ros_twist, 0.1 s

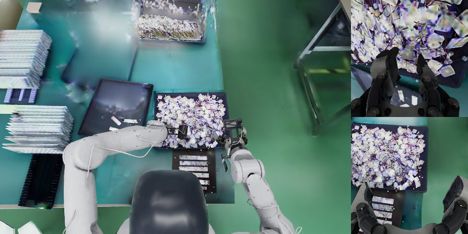R 461 -244 222, 82 12 -56, 14 -99 -2, 121. L 520 32 40, 38 -16 -91, -91 9 -40, 27. Camera 79 -21 1220, 41 1 -91, 2 -100 0

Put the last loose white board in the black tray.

right_twist: {linear: {x: 0.000, y: 0.000, z: 0.000}, angular: {x: 0.00, y: 0.00, z: 0.00}}
right_gripper: {position: 0.121}
left_twist: {linear: {x: 0.002, y: 0.004, z: 0.001}, angular: {x: 0.00, y: 0.00, z: 0.00}}
left_gripper: {position: 0.028}
